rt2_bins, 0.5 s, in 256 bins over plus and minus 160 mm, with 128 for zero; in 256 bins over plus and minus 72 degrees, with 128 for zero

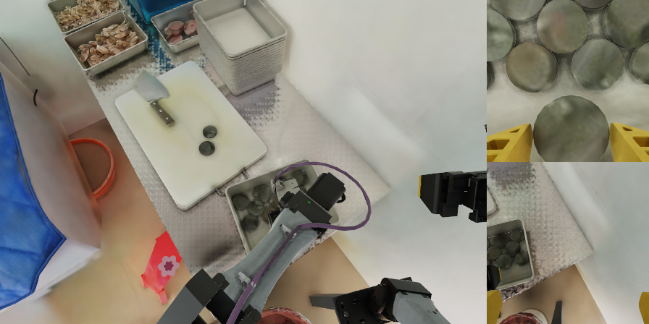R 176 -279 357, 63 -14 -76, -15 -99 5, 93. L 231 -67 64, 22 -7 -97, 2 -100 8, 50. Camera 93 85 750, 43 -10 -90, -22 -97 0

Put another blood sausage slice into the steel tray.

0 128 128 128 128 128 128 0 123 128 113 128 128 128 131
